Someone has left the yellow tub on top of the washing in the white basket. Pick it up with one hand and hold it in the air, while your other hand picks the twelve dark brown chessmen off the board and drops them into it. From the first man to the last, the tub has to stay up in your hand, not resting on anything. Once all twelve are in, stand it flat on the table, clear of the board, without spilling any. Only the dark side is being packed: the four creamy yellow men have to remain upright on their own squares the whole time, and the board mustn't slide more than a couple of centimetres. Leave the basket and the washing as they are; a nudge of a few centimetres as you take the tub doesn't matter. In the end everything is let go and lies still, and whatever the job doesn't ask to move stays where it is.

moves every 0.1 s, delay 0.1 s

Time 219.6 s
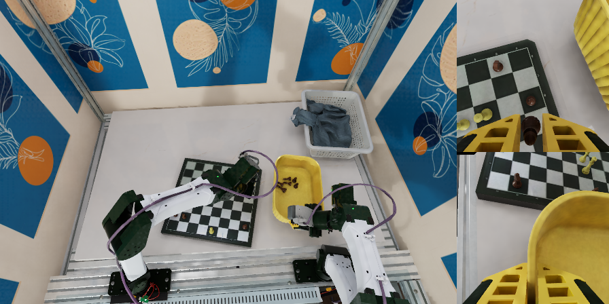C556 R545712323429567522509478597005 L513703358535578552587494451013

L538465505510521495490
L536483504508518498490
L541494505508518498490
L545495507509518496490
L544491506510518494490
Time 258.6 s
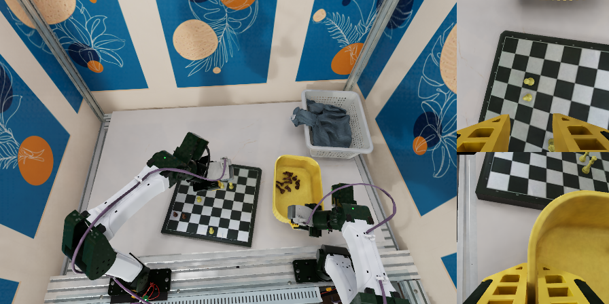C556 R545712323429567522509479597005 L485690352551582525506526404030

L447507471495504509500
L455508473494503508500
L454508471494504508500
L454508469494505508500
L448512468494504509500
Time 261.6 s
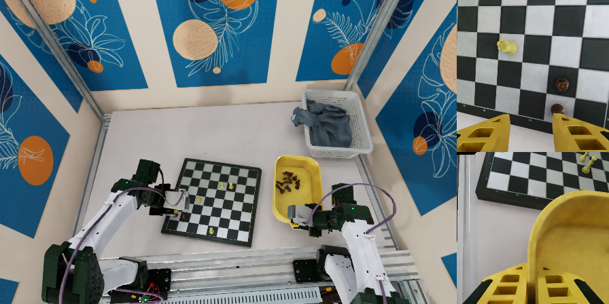C556 R545712323429567522509479597005 L448714339538590521493525403030

L498500492
L498501494
L499502496
L499501497
hold
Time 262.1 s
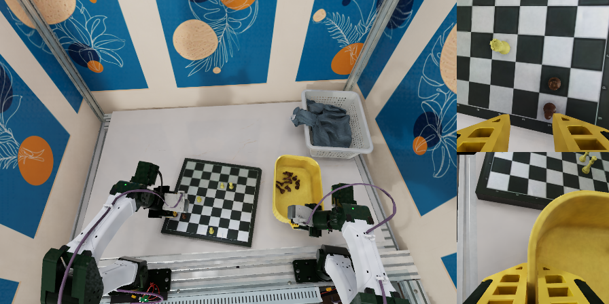C556 R545712323429567522509479597005 L448714337538590519494524403030

hold
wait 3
L498510499495500501500
L495520497490500503500
L495528496485500504500
L496531496484500504500
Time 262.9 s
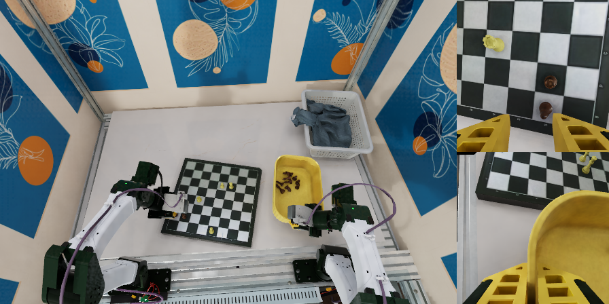C556 R545712323429567522509479597005 L447717337537592515494518402030

L498528497485500504500
L499525499487500503500
L500517501491500502491
L500508504496500501491
L501501507500500501495
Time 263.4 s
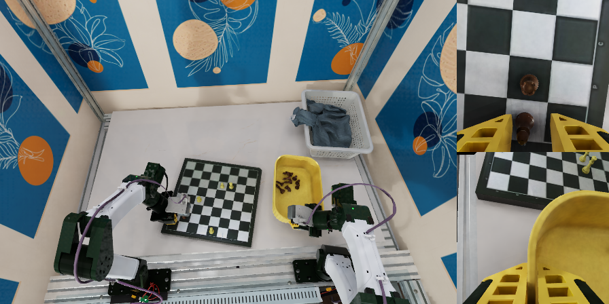C556 R545712323429567522509479597005 L446727334534594497493499400022

L501499507
L501499507
L501499507
L501499507
L501500505
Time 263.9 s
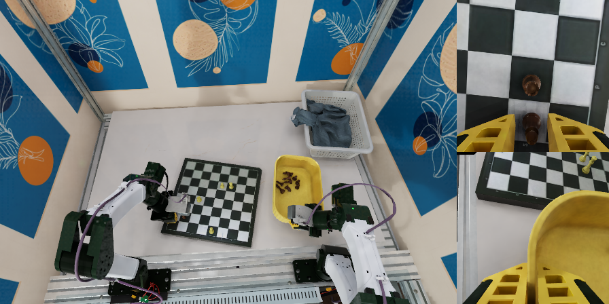C556 R545712323429567522509479597005 L446727335534594497493499400022

L500500502
hold
hold
L499501501500500500479
L499501501500500500479
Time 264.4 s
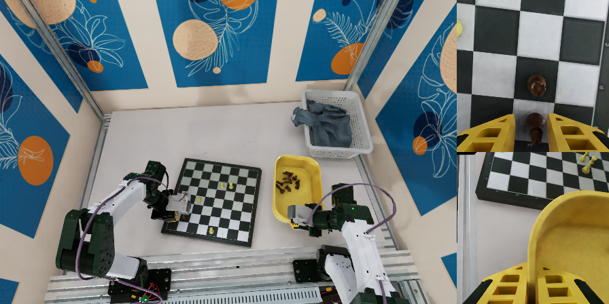C556 R545712323429567522509479597005 L446727335534594497493499400017

L499500501500500500489
L500500500500500500489
L500500500500500500489
L500491501505500499490
L500481501509500498490
L500472501514500497490
L500465500517500497490
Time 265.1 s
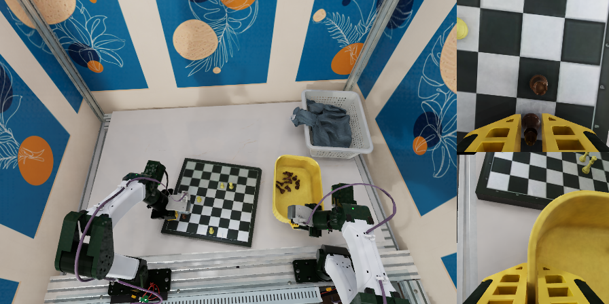C556 R545712323429567522509479597005 L446725336535594501493504400012

L501463497513500496490
L502463494507500495490
L509460494502501494490
L517453497501502492490
L530454497500502490490
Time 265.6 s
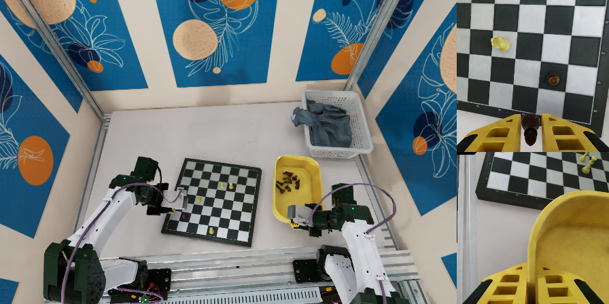C556 R545712323429567522509479597005 L447710339538591516493520402012

L541460495499502488490
L547472494497501488490
L548482496496499488490
L535490499496498491490
L536492503497497491490
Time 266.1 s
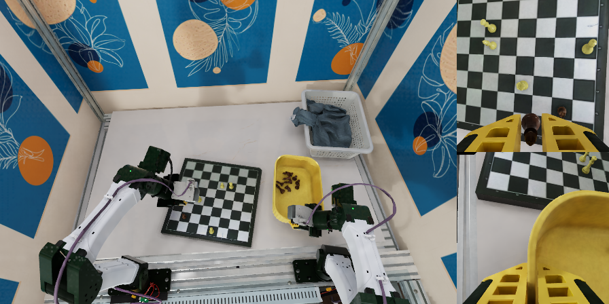C556 R545712323429567522509479597005 L463699339547587514490521403012

L541489509500497489490
L541488510501498489490
L545487511502498488490
L547486512502498488490
L548486512502499488490
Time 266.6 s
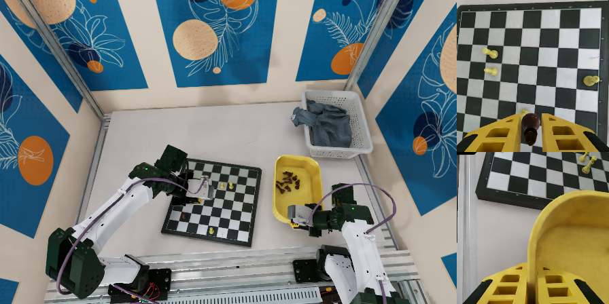C556 R545712323429567522509479597005 L473699340551585512491519402012

L550485513502499487490
L551485514503499487490
L552484513503499486490
L554483512503499486490
L555482513503499486490
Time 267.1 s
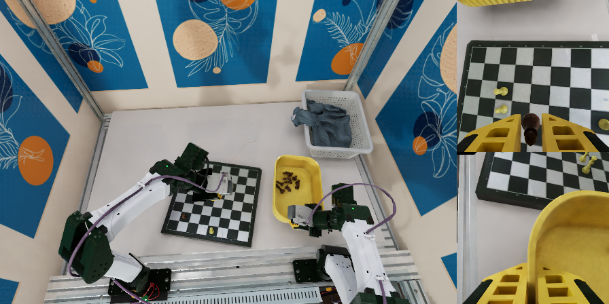C556 R545712323429567522509479597005 L490698344558581512492521403012

L556482513503499485490
L543484511503499487490
L542484511502499488490
L545482512502499487490
L553481512503500486490
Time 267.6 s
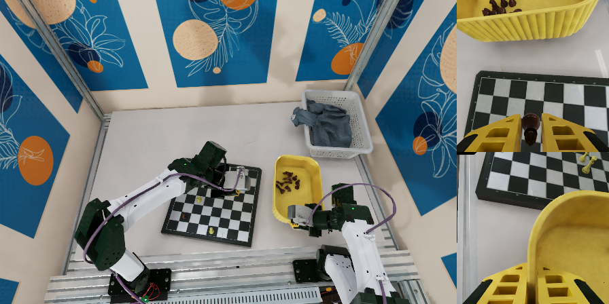C556 R545712323429567522509479597005 L505696347564576513493522403012

L555482510503500486490
L555482510502500486490
L552481511502500486490
L552482512503500486490
L553482511503500486490
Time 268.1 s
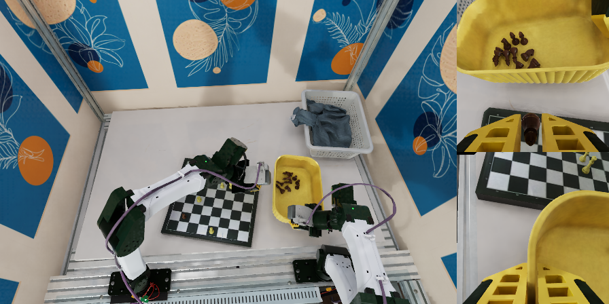C556 R545712323429567522509479597005 L522695351571569513494524403012

L548483508502500487490
L548487508502500488490
L547490508502500490490
L548495509502499491490
L544499508502499493490
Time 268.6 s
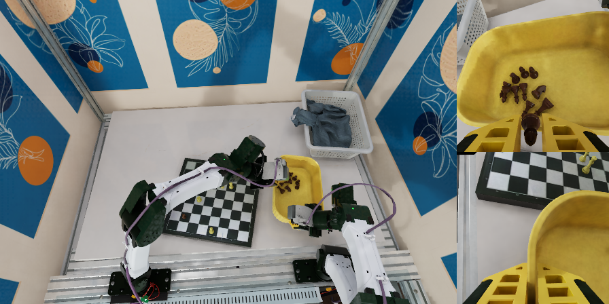C556 R545712323429567522509479597005 L538695354576564512494525403012

L537501507502498494490
L530501508502498494490
L525500508502498494490
L522499507503498494490
L521497506503498494490
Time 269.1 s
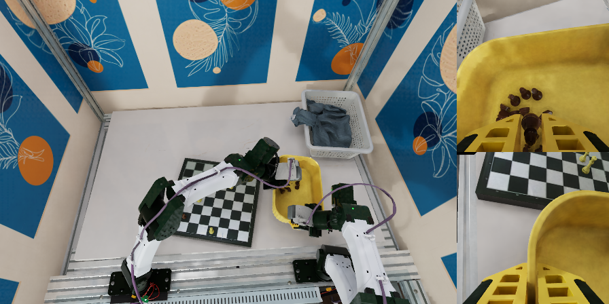C556 R545712323429567522509479597005 L548699356576564511494524403012

L520496505503498494490
L520495505503499494490
L519495505503499494490
L519496505502499494490
L517495504502498494490
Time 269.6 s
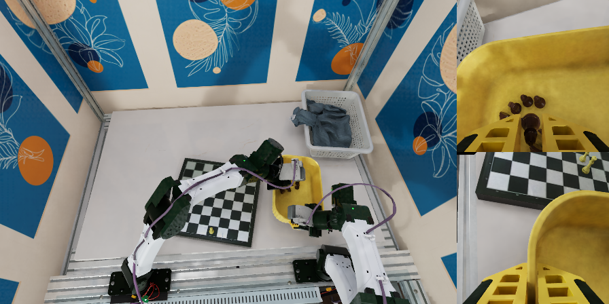C556 R545712323429567522509479597005 L551702357576564512494525403012

L515494503502498494490
L513492503503499494490
L512491503503499494490
L511492504503499494490
L511492503503499494490
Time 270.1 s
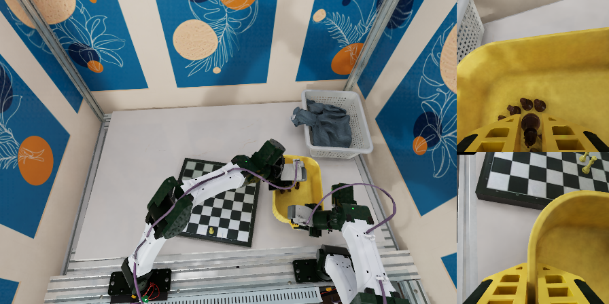C556 R545712323429567522509479597005 L552702357577563512495525403012

L510493503502499495490
L508495502501499496490
L505497502
L502497502
L500498501
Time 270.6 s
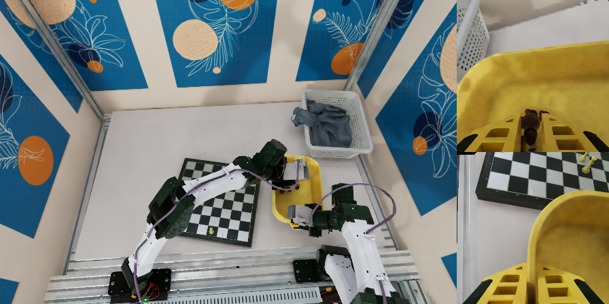C556 R545712323429567522509479597005 L555701358579560514497527404012

hold
hold
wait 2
L490495498500500501519
L480491497500500502519
L466487494500500505515
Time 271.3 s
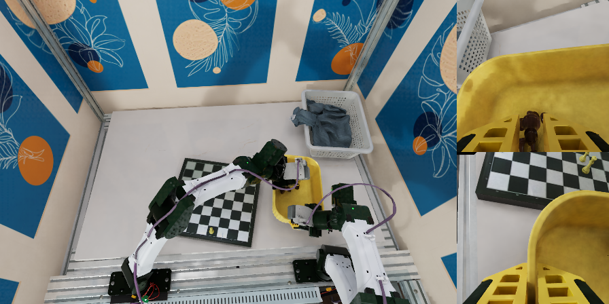C556 R545712323429567522509479597005 L555701358579559514497527404022

L454481490501501507500
L456474492502501506500
L452473494503501506500
L447482493502501508500
L448495490501501510500
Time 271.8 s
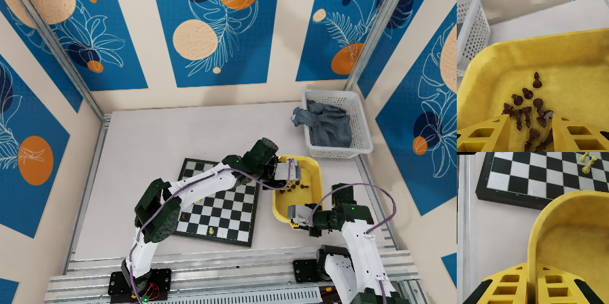C556 R545712323429567522509479597005 L545696355577563514496527404029

L446500489500501511500
L445501488501502511500
L445501488501502511500
L443499489501502511500
L442498488501502511500
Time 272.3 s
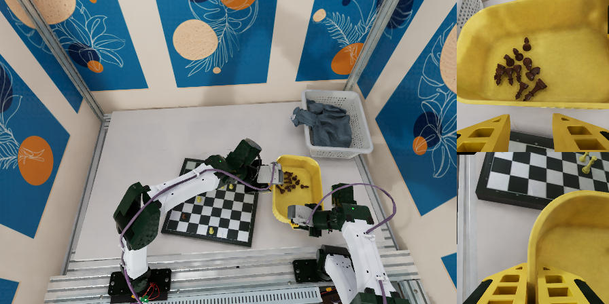C556 R545712323429567522509479597005 L529697352570570514494525403029

L441500486501502511500
L439502484500502512500
L439504484500502512500
L438505484500502512500
L451505485499503510500
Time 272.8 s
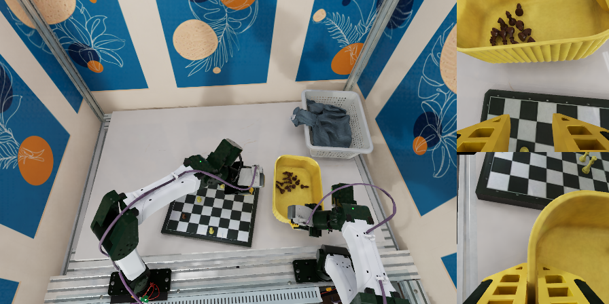C556 R545712323429567522509479597005 L512696349563576515492526404029

L451507484499503511500
L449509482499503511500
L441512480498503513500
L449509482499503511500
L450510482499503510500
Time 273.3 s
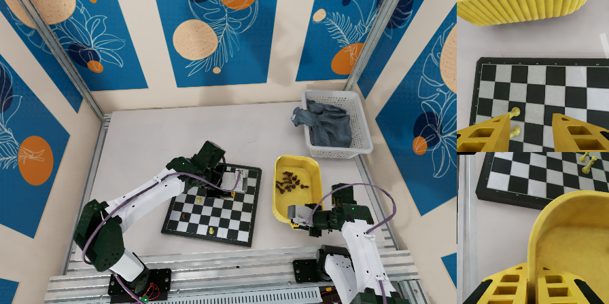C556 R545712323429567522509479597005 L497698347556582516490525404029

L449515480498503511500
L442519478497503512500
L452515480498503511500
L453516479498503511500
L453519479498504511500
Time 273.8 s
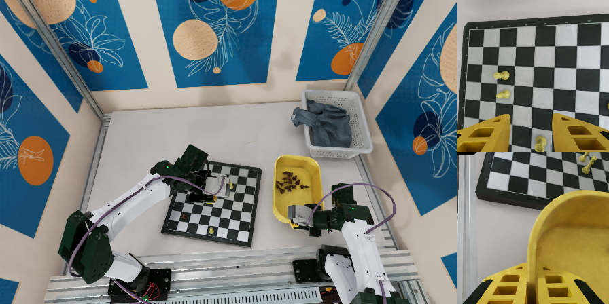C556 R545712323429567522509479597005 L482702344548586517487525404029

L447523478497503512500
L447524478497503510500
L452521477497504507500
L458518478497504505500
L470513479497505503500
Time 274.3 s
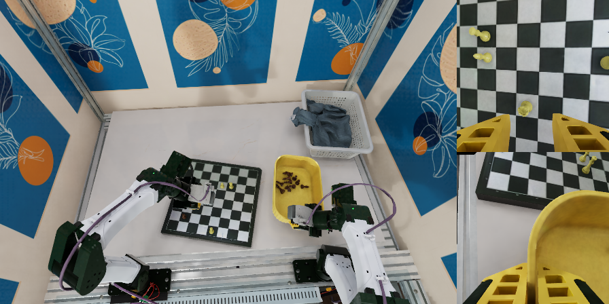C556 R545712323429567522509479597005 L468709342540590517487524404029

L476511479496505502500
L479510478496505501500
L480510479496504500500
L483508478496504500500
L486507479496504499500
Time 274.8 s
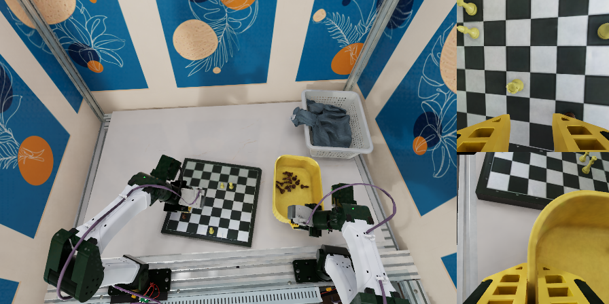C556 R545712323429567522509479597005 L460712341538591518486524404029

L487506480495504499500
L487507480495504499500
L487507480495504499500
L490507478495504499500
L492505479496504499500
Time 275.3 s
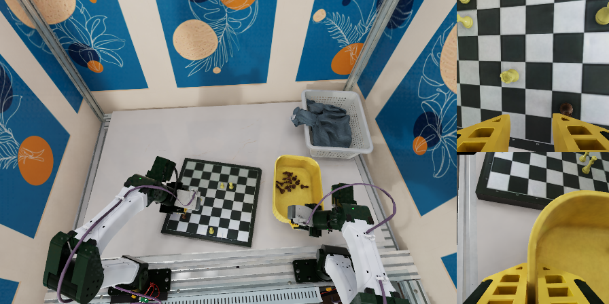C556 R545712323429567522509479597005 L457714340537591517486524404029

L495503480496504498500
L495502481496504498500
L496503482495503498500
L496503482495503499500
L496502483495503499500
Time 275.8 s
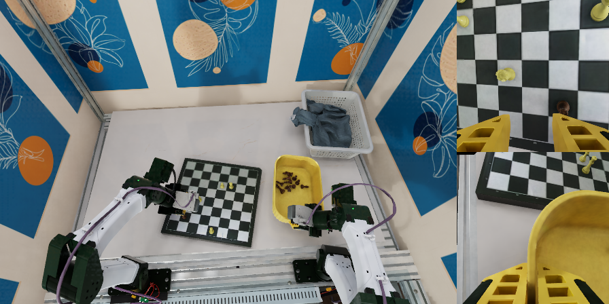C556 R545712323429567522509479597005 L456714339539591517484525404029

L497502487496502500500
L498502491497501500500
L499502494
L499501497
hold
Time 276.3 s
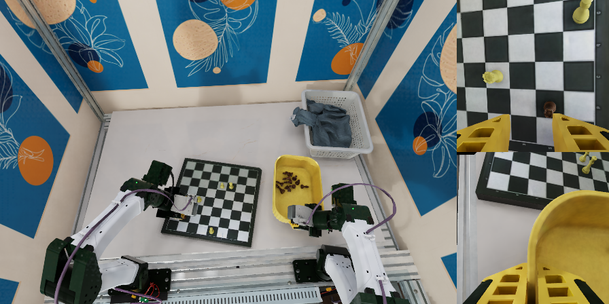C556 R545712323429567522509479597005 L456714335540591513482522404029

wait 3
L497510499495500502500
L495521497490500504500
L495529496487500505500
L496532496485500506500
L498530497486500505500
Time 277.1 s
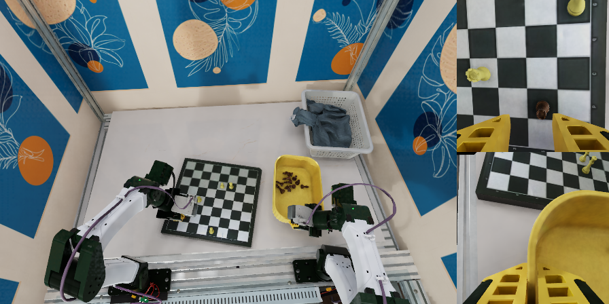C556 R545712323429567522509479597005 L455719335537593506482513403029

L498528498487500505500
L499519500491500503491
L500509503496500502491
L501502505499500501495
L501501505
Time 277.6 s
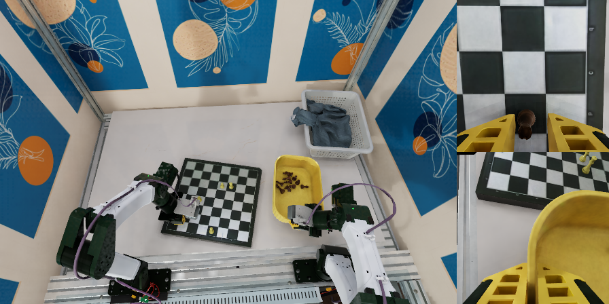C556 R545712323429567522509479597005 L454727332533594494482500402021

L501501505
L501501505
L501501505
L501500504
L501500503
hold
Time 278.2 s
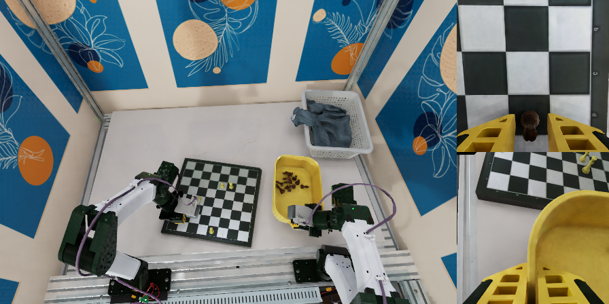C556 R545712323429567522509479597005 L454727333533594493482499402021

hold
L500500500500500500479
L500500500500500500479
L500500500500500500493
L500500500500500500493
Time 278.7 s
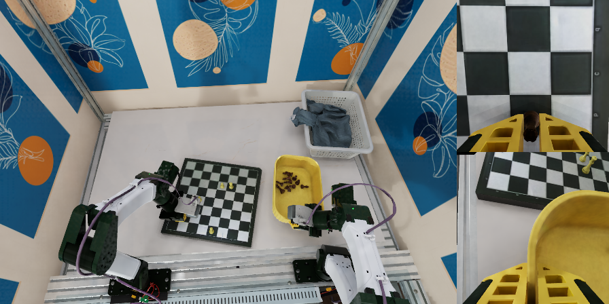C556 R545712323429567522509479597005 L454727334533594493482499402008

L500500500500500500493
L500490501505500498493
L500481501509500497493
L501471501513500495493
L501465500516500494493
L503461498512500494493
L506459496507500493493
L517457497502500492493
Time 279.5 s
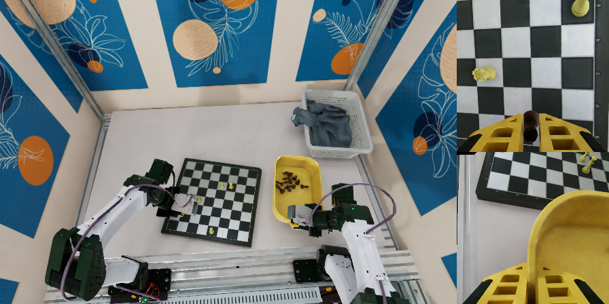C556 R545712323429567522509479597005 L455716336538592509482517403008

L527453500501500490493
L536459499499499489493
L541468497498498489493
L533481496496498491493
L535489500495497492493
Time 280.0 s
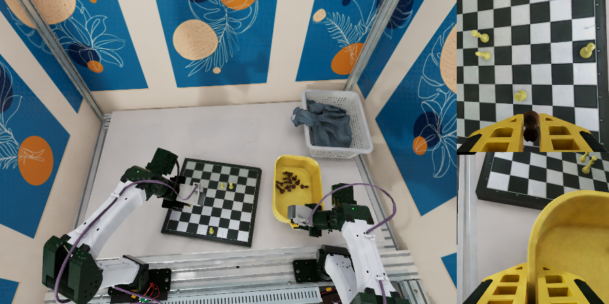C556 R545712323429567522509479597005 L465701338547587513482523404008

L540491504496496491493
L538491505498497491493
L542488508500497489493
L545486513502496488493
L546486513502497488493
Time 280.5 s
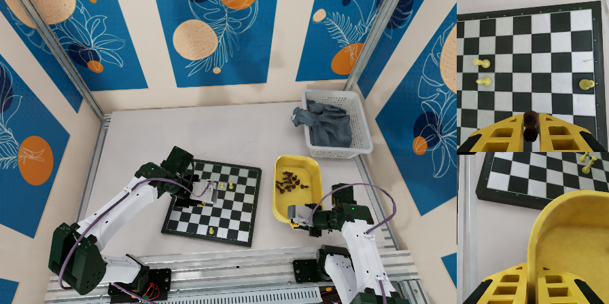C556 R545712323429567522509479597005 L476700339551586508484519403008

L550486513502497487493
L551485514502497487493
L551484514502497487493
L552483514503497486493
L553483514503497486493
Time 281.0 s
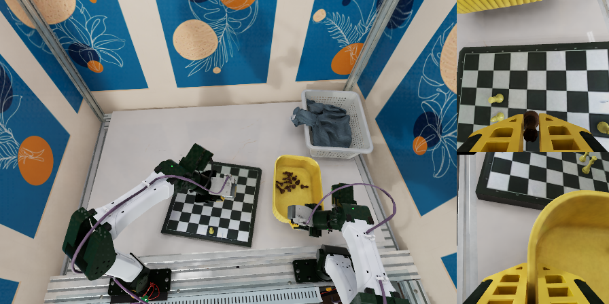C556 R545712323429567522509479597005 L492699342557581509486520403008

L555482514502497485493
L556482515502498485493
L556481515502498485493
L555481514502498485493
L556480512503498485493
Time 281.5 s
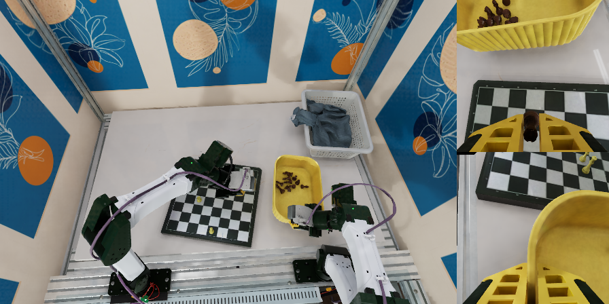C556 R545712323429567522509479597005 L509697347565576510489522403008

L557480511502498485493
L553481511502498485493
L553482513502498485493
L553482513502498485493
L548482511502498486493
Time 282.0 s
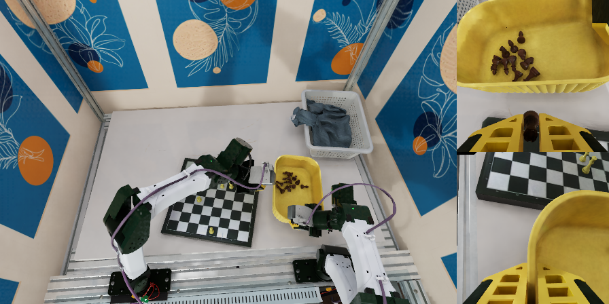C556 R545712323429567522509479597005 L528696352572568511493524403008

L548486509502498488493
L547489509502498489493
L548494510503498491493
L543499510503498492493
L536500509503497494493
